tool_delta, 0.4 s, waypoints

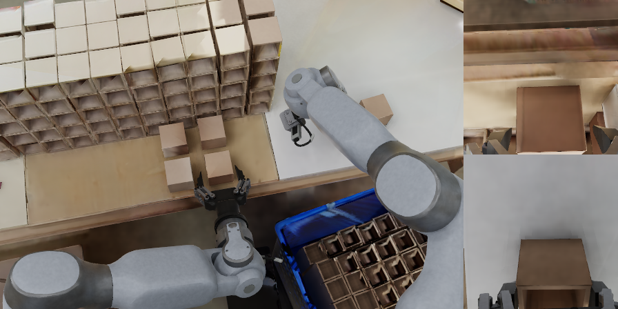R 289 1104 509, 47 86 18, -36 1 93, 60. L -31 1097 390, -17 50 85, -98 -1 -19, 81. Camera 1136, 0 93 37, 100 0 0

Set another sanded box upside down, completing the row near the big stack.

R500500500500500500484 L463497455501500500501
